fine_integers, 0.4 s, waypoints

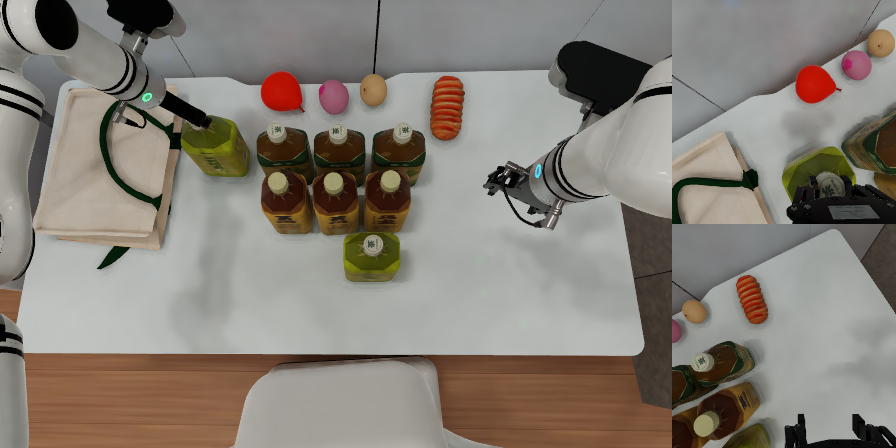R 335 -225 285, 16 -6 -99, -47 -88 -2, 53. L 512 251 204, 22 -13 -97, -51 -86 0, 29. Camera 155 -6 848, 25 4 -97, -1 -100 -4
33545,-22494,28485,30149,-7508,2675,5321,51231,25125,20428,29408,-8131,3798,2929

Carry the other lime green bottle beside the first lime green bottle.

33545,-22495,28485,30151,-7517,2678,5331,36180,22089,20639,29589,-7549,3818,0
